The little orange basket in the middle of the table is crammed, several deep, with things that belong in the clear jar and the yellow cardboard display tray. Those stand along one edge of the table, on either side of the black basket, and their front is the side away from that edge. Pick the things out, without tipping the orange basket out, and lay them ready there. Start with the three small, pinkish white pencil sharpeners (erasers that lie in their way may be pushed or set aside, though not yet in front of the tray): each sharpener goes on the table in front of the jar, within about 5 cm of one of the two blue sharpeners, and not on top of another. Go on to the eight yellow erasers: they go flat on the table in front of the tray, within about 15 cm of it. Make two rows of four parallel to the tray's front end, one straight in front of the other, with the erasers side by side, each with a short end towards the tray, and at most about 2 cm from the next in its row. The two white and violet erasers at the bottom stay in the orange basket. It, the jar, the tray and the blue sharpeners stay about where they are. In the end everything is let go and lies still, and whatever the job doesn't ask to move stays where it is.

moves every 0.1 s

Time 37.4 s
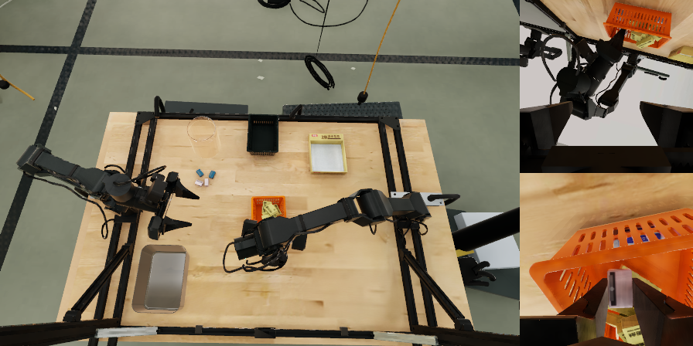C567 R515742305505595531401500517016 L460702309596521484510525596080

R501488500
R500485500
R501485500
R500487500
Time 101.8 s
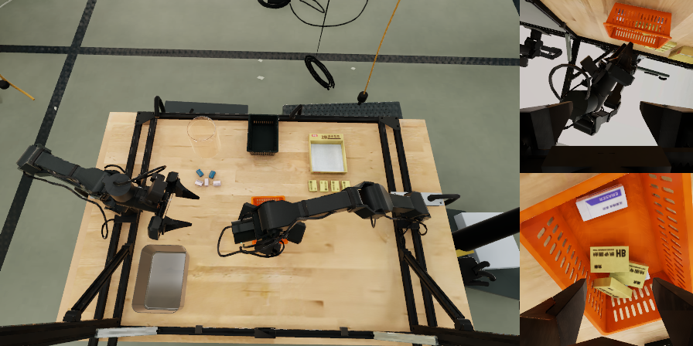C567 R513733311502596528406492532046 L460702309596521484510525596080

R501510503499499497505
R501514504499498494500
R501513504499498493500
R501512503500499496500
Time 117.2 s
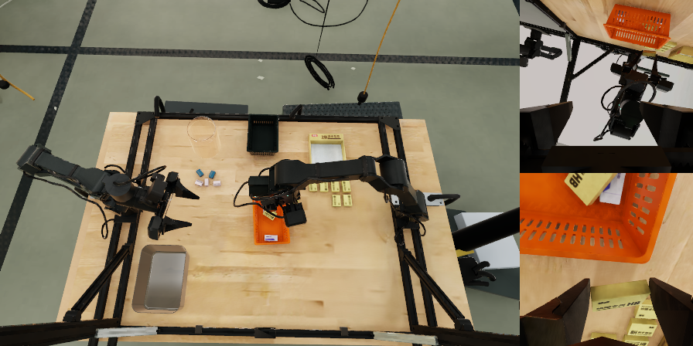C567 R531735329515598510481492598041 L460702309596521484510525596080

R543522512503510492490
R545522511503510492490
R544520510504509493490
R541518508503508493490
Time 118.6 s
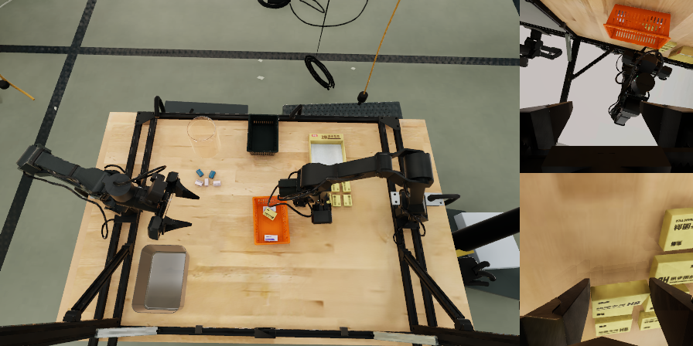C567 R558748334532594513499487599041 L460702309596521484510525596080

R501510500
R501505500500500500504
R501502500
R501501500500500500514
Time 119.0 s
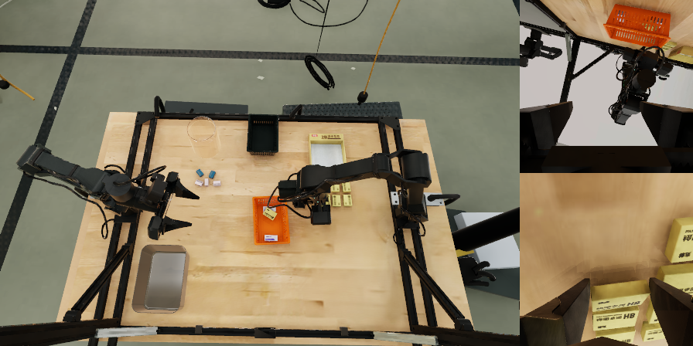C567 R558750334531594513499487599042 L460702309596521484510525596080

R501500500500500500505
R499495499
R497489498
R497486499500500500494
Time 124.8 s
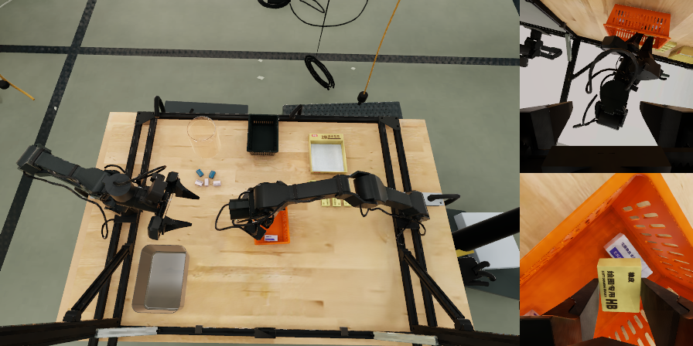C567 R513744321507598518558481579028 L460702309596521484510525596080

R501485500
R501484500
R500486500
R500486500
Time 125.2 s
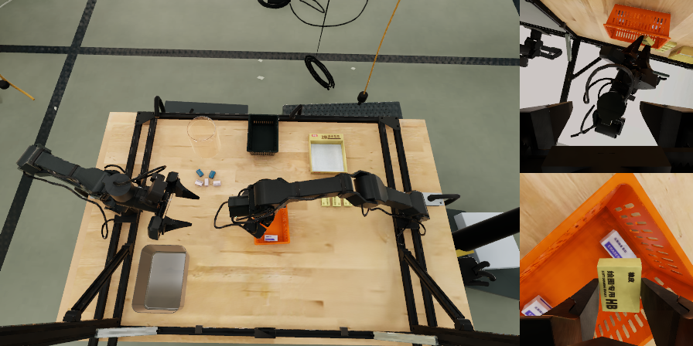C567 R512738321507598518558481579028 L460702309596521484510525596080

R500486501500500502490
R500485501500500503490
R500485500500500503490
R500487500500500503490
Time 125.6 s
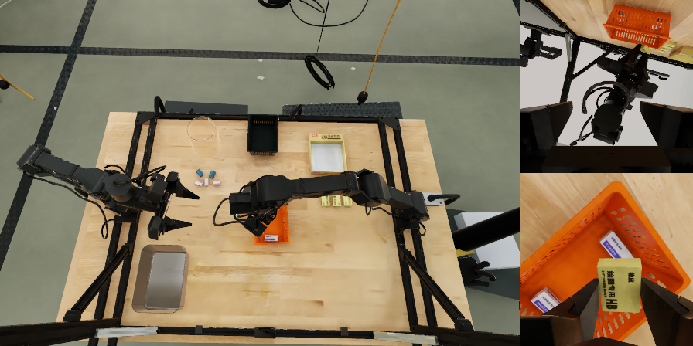C567 R512733321503598518558483579028 L460702309596521484510525596080

R500487500
R501486500500500502490
R499485500500500504490
R500485500500500504490
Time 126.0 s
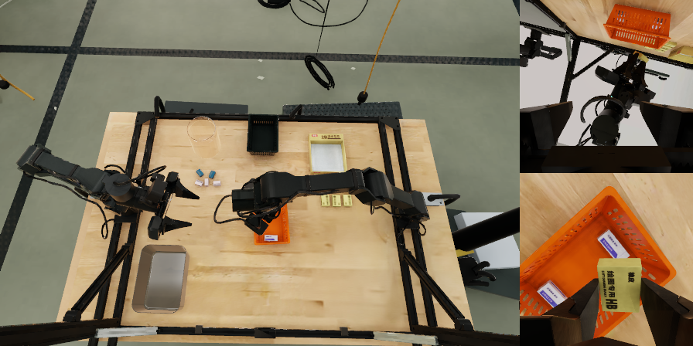C567 R512727321500598518559485579028 L460702309596521484510525596080

R500488500
R500493500
R500498500
R500500500
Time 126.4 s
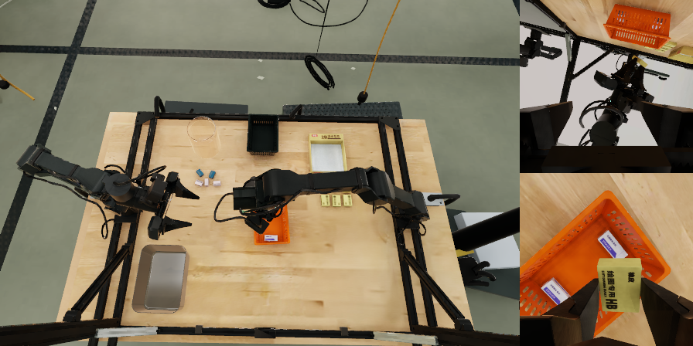C567 R512725321499598518559486579028 L460702309596521484510525596080

hold
R501500500500501500490
R503502502499504501490
R505504506497508501490
R508507509496511502490
R512509511496515502490
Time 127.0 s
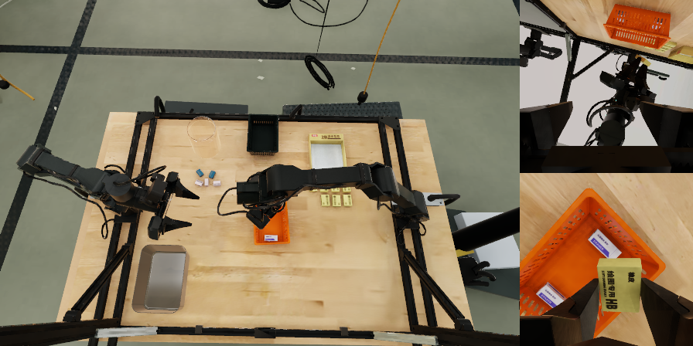C567 R515726324499599515569490572027 L460702309596521484510525596080

R516511512495517502490
R520513512494520502490
R524516513493522502490
R527517512493523502490
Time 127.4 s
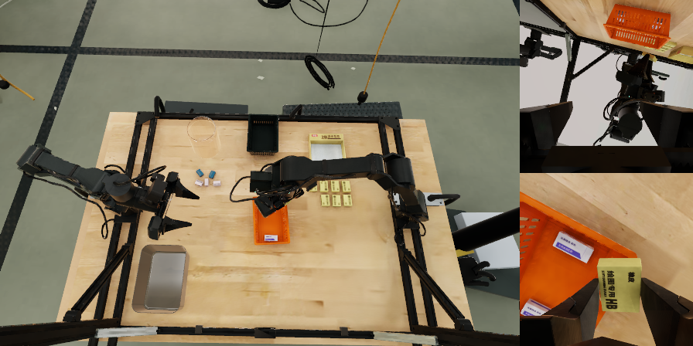C567 R524732329499600508587496550027 L460702309596521484510525596080

R530519512493523502490
R532520510494522502490
R533520508494522501490
R533519506494521501490
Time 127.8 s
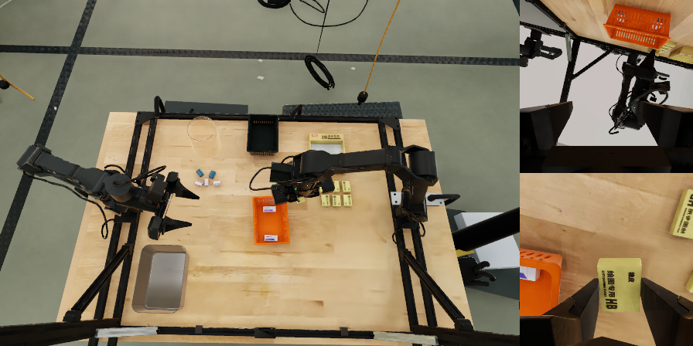C567 R536738333499600502597501525027 L460702309596521484510525596080

R532518505494519501490
R528516503495516501490
R524514501496513500490
R518510500497511500490
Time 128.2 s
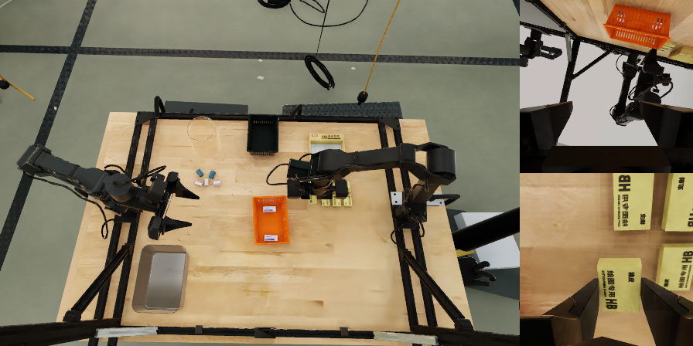C567 R548744334497600496600503501027 L460702309596521484510525596080

R511506501498507501490
R504502501
hold
hold
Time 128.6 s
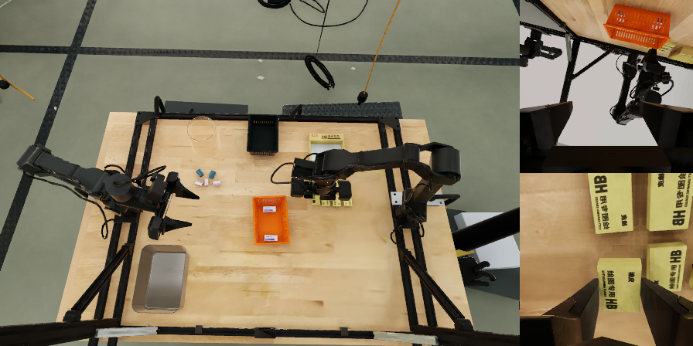C567 R551746334496600495600503494027 L460702309596521484510525596080

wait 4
R499504500
R500509499
R500512500
R500512500
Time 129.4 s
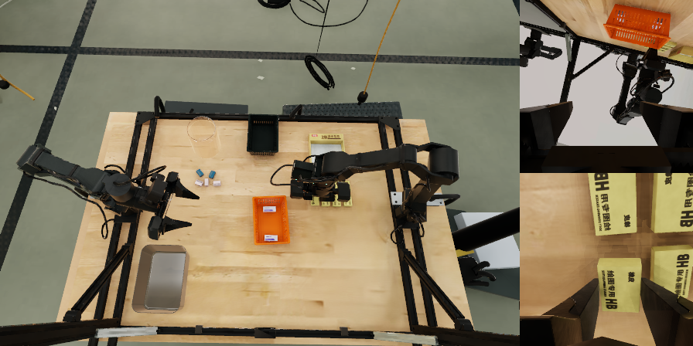C567 R550749334496600495600504495027 L460702309596521484510525596080

R500508500500499499504
R501505500
R500501500500500500514
R500500500500500500506
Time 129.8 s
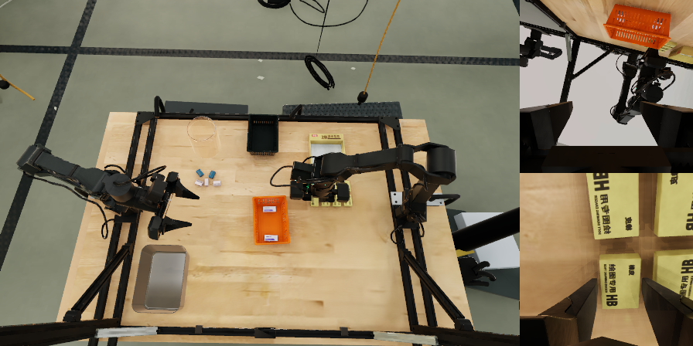C567 R550750334496600495600503495033 L460702309596521484510525596080

R501494501
R501489501
R500486501
R500485500
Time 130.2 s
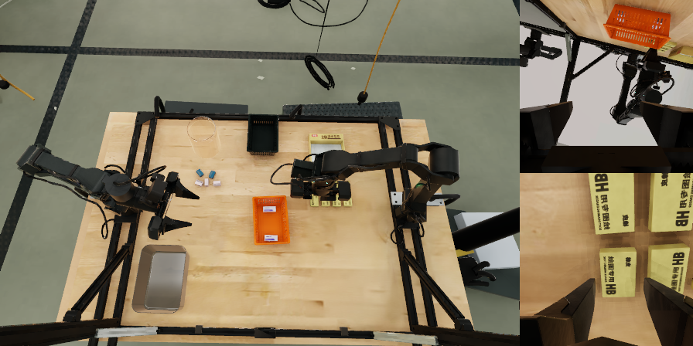C567 R551746334497600494600503495033 L460702309596521484510525596080

R500491500
R501491500500500500540
R500488500500500500540
R500485500500500500534
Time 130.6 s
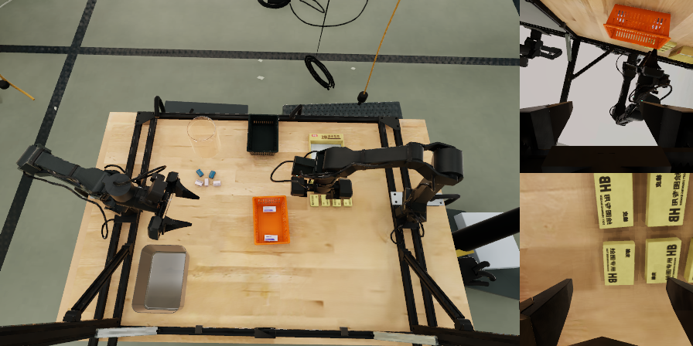C567 R550741334496600495600503495070 L460702309596521484510525596080

R500488500500500500514
R500494500500500500505
hold
hold
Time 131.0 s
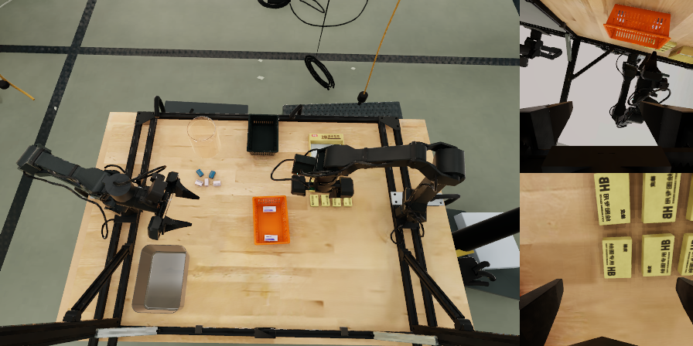C567 R550739334497600494600503495079 L460702309596521484510525596080

hold
R501498498501500501500
R503494493501498503500
R507490486502494507500
R511486480503492510500
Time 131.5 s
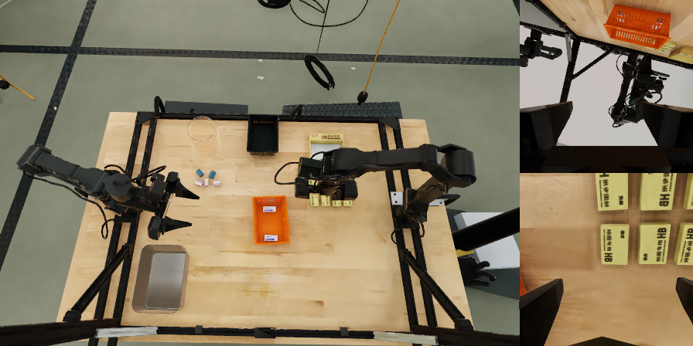C567 R552736330490599496600510500079 L460702309596521484510525596080

R515484474503490512500
R519484471503488514500
R522486471502487516500
R524489472501487517500
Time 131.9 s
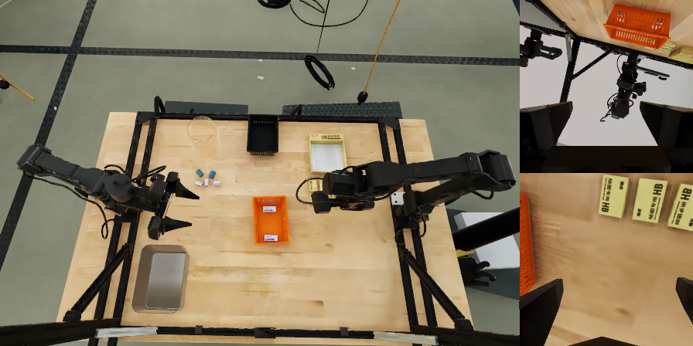C567 R560730319471596496594529517079 L460702309596521484510525596080

R524492475501487518500
R523495477500488517500
R521498480499489516500
R519501483499490514500
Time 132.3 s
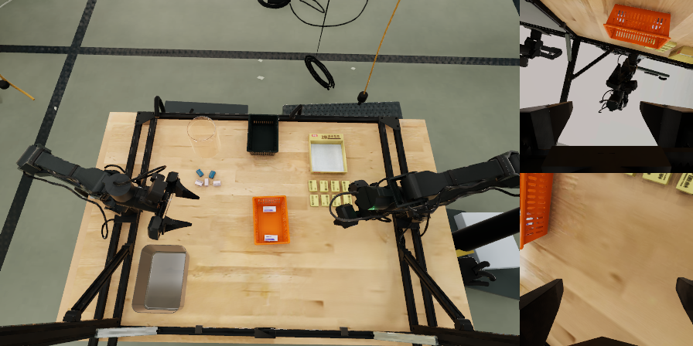C567 R568728309451586489580550533079 L460702309596521484510525596080

R515502487499491512500
R510503490499493508500
R506502495499496505500
R503501497
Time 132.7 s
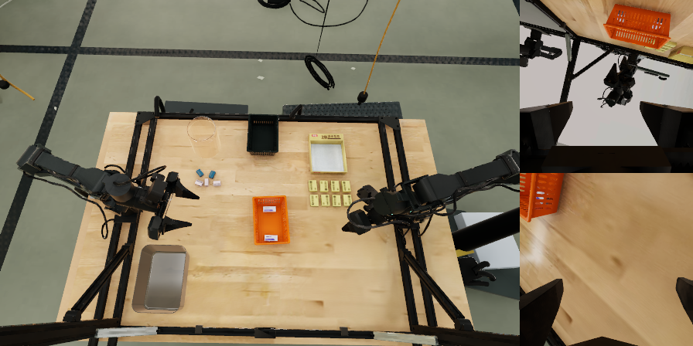C567 R572728306443581484572558538079 L460702309596521484510525596080

hold
hold
hold
hold
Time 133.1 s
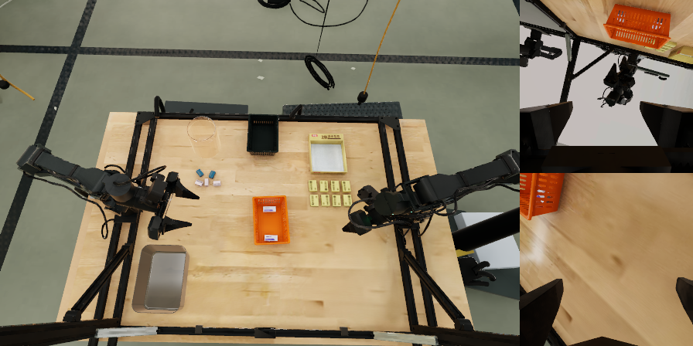C567 R572728306443580484571559538079 L460702309596521484510525596080

hold
hold
hold
hold
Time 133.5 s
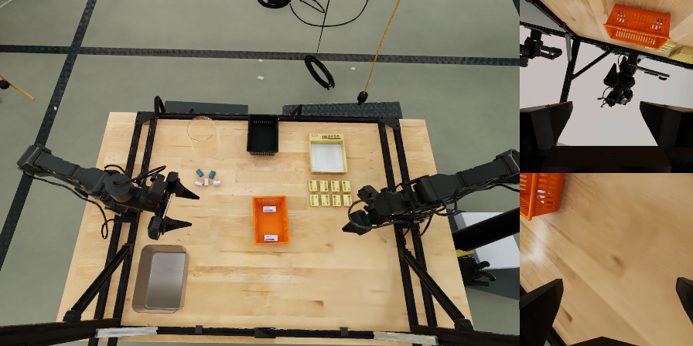C567 R572728306443580484571559538079 L460702309596521484510525596080

hold
hold
hold
hold
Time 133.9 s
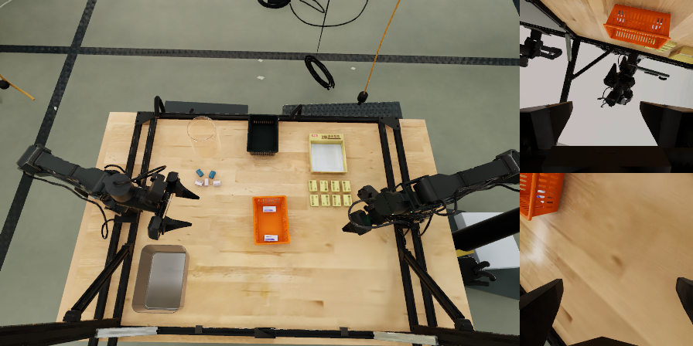C567 R572728306443580484571559538079 L460702309596521484510525596080

hold
hold
hold
hold
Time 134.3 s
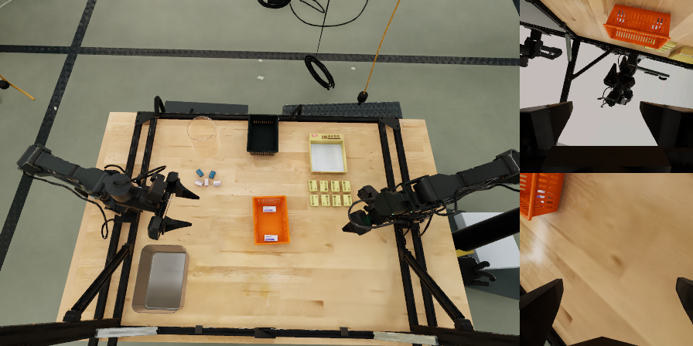C567 R572728306443580484571559538079 L460702309596521484510525596080

done
